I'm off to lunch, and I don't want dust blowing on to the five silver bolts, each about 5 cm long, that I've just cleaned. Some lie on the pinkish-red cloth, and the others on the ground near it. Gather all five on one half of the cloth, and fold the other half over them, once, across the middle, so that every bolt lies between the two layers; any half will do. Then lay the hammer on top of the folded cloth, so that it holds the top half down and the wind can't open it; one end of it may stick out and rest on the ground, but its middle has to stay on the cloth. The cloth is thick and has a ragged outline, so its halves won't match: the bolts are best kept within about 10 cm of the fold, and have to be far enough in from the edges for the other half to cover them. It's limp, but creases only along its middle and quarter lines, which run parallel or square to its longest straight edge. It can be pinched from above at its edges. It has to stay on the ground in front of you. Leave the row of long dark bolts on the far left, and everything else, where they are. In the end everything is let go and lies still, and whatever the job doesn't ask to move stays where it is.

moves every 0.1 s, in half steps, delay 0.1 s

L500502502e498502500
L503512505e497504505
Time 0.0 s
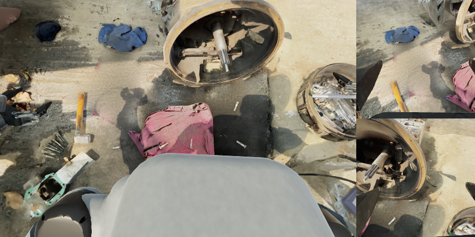C577 R628666329472557577594499535101e638631181 L400670308534559573591498460102e399637167

L509524510500502498500e492510510
L516536515497506497500e488516517
L521548520497506497500e485520522
L528558522497508497500e484524526
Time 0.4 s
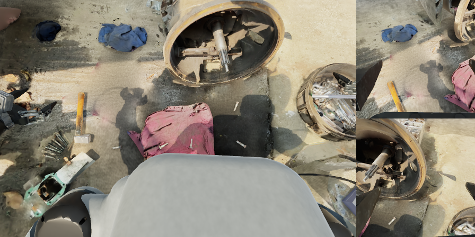C577 R628666329472557577594499535101e638631181 L402677311537560571590496457102e397640170

L535570525495508497500e481526531
L541578527493510497500e478528538
L551586525493514497500e477528542
L557590525494516499500e476528547
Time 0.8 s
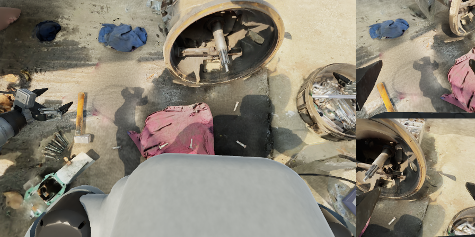C577 R628666329472557577594499535101e638631181 L410693316543562566587493451102e393645177

L565596522492516500500e475526549
L572600516492518502500e476524553
L574604509491522504500e475522557
L575606503489524507500e474520562
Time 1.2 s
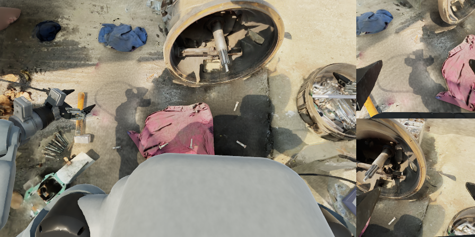C577 R628666329472557577594499535101e638631181 L424714319549567556580491440102e388649188

L571606497490524511500e474516562
L567606486491526512500e475510561
L562604477491528512500e477506561
L550604470492528516500e477502561
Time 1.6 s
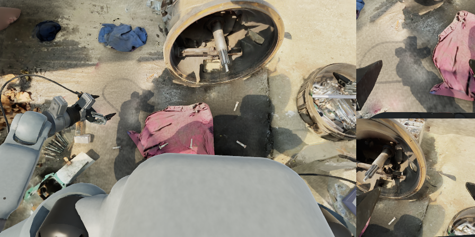C577 R628666329472557577594499535101e638631181 L437735316552575541568493427102e383651200

L540600460492528518500e479496558
L528596452492530518500e478492556
L515592449492530518500e480488556
L500588447492528520500e481484552
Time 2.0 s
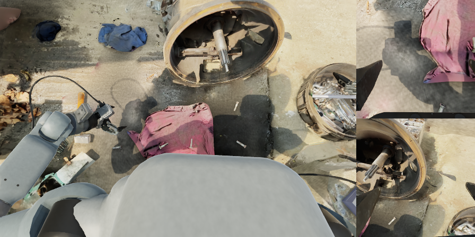C577 R628666329472557577594499535101e638631181 L443752309549582528554497416102e380651210

L486580442495526522500e484482547
L476574440494526520500e485478543
L467566440494526520500e487478540
L457558447494524520500e488478536
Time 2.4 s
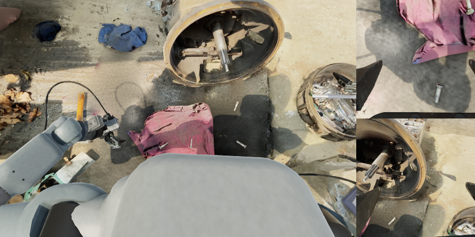C577 R628666329472557577594499535101e638631181 L439770295539591515535501406102e376646220

L457548447494520518500e491480531
L454542451495518515500e491480525
L457534457497516513500e493480522
L457526465496514511500e494482518
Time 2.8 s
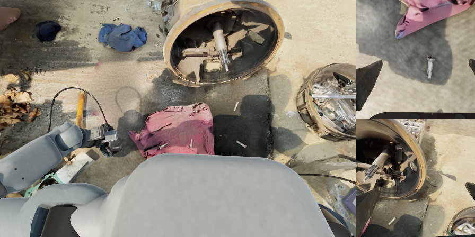C577 R628666329472557577594499535101e638631181 L430779285530595507522500402102e374643225

L464520471496512509500e495486514
L473514480497508507500e496490509
L485508487e497494505
L491502498e499496502
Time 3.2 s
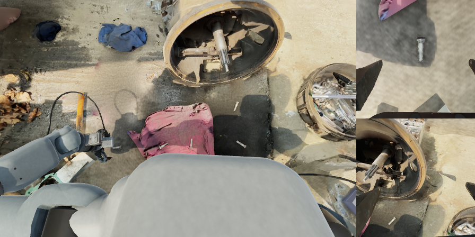C577 R628666329472557577594499535101e638631181 L425782280526596504516499401102e374640228

L496500501
hold
hold
hold
L501510504500500502481
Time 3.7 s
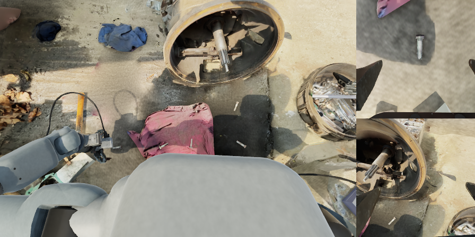C577 R628666329472557577594499535101e638631181 L424782280526596504516499401102e374641228

L501522506501500504481
L505520503500500502486
L504520501499500502475
L503524503499502502478
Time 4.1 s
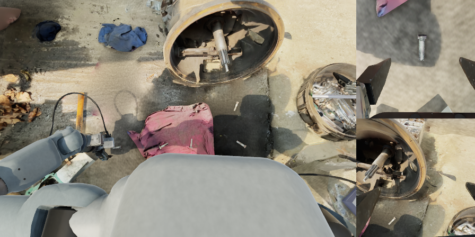C577 R628666329472557577594499535101e638631181 L424785281524597504516500401080e375644227

L504520501499500502485
L502522501500500502475
L505526503500500502478
L504522501499500502485
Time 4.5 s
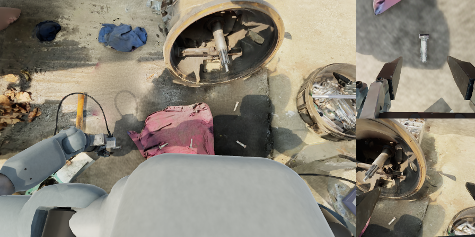C577 R628666329472557577594499535101e638631181 L425789282523597504515500401050e376648227

L503522503499500502491
L505526505500500500494
L506520499
L504520499
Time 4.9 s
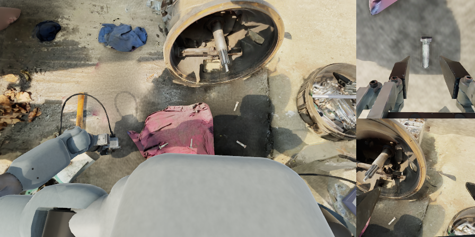C577 R628666329472557577594499535101e638631181 L426794282522598503515500401037e378653227

L507526503
L508522500
L504514499
L502510501
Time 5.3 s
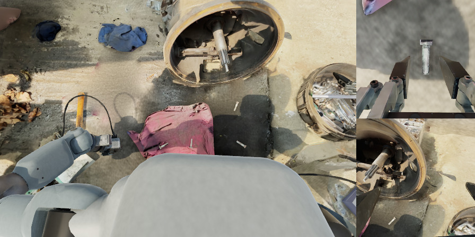C577 R628666329472557577594499535101e638631181 L426798283522598503515500401036e380657227

L506506499500500500464
L504502499500500500464
L502502500500500500476
L502502500500500500490
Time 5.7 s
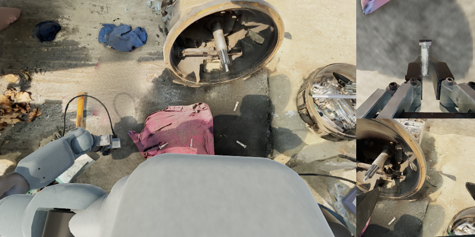C577 R628666329472557577594499535101e638631181 L426799283522598503515500401011e380658227

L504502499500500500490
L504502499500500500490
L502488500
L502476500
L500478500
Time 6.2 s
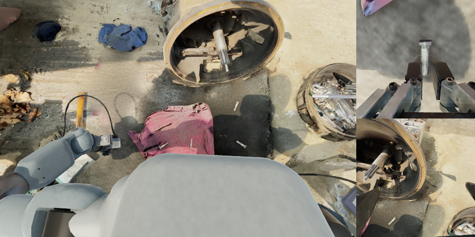C577 R628666329472557577594499535101e638631181 L427798282522598503515500401011e380657227

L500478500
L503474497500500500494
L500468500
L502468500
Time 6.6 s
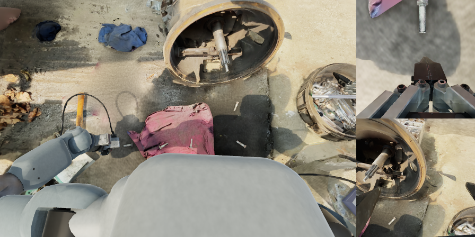C577 R628666329472557577594499535101e638631181 L427793282521598504515500401000e378653227

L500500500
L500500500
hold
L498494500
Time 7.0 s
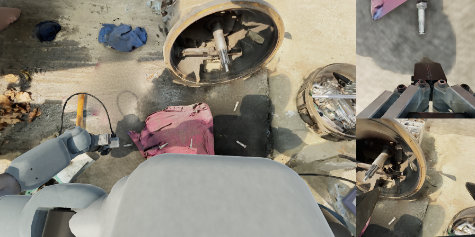C577 R628666329472557577594499535101e638631181 L427791283521598504515501401000e378652227

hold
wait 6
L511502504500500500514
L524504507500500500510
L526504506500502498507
